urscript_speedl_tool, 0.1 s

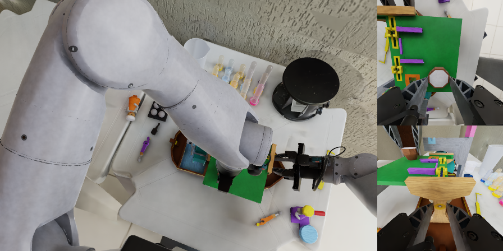R 253 792 208, -83 50 25, 29 0 96, 24. L 94 719 164, -1 100 -1, -29 -1 -96, 40. Camera 897, 0 92 39, 100 0 0

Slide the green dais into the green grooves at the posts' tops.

speedl(in_tool([0.000, 0.000, 0.000, 0.00, 0.00, 0.00]), a=5) # right
rq_move(255) # right
speedl(in_tool([-0.001, -0.039, -0.001, 0.03, -0.01, -0.01]), a=5) # left
rq_move(255) # left
